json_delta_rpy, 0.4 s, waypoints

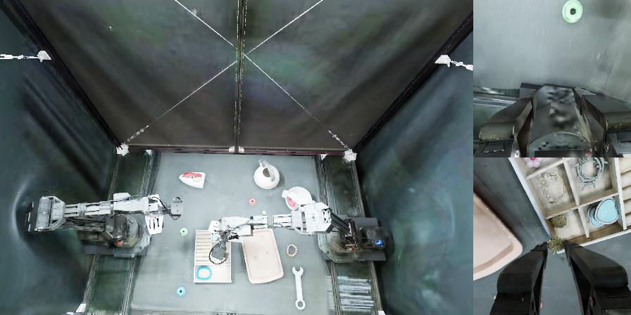R -1 25 47, 1 -3 -100, 32 95 -3, 16. L 35 318 131, 0 0 -100, -98 -22 0, 40. Camera -221 12 1251, 44 -1 -90, 2 -100 2

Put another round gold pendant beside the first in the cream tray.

{"right": {"position": {"x": 4.3, "y": 12.3, "z": 9.7}, "rotation": {"roll": 1.2, "pitch": 0.2, "yaw": 0.1}, "grip": 0.00}, "left": {"position": {"x": 0.0, "y": -0.2, "z": 0.1}, "grip": 0.65}}
